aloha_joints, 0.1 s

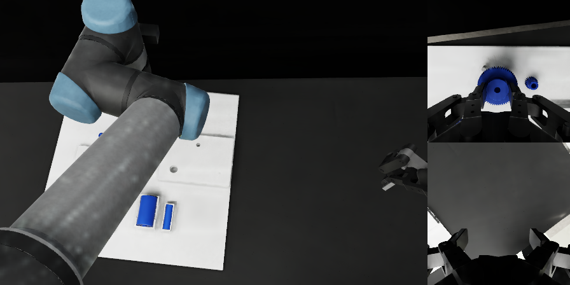R joints -203 -116 115 -90 -91 17, 337 -254 309, 1 -2 -100, -65 -76 1, 85. L joints -200 -62 98 -126 -90 -13, 623 167 65, 0 0 -100, -12 -99 0, 31. Camera 224 19 848, 36 -1 -93, -2 -100 0
[-3.491, -1.088, 1.718, -2.197, -1.571, -0.226, 0.37, -3.550, -2.023, 2.007, -1.574, -1.587, 0.303, 1.00]

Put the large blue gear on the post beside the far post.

[-3.433, -1.115, 1.772, -2.224, -1.570, -0.168, 0.00, -3.550, -2.023, 2.007, -1.574, -1.587, 0.303, 1.00]
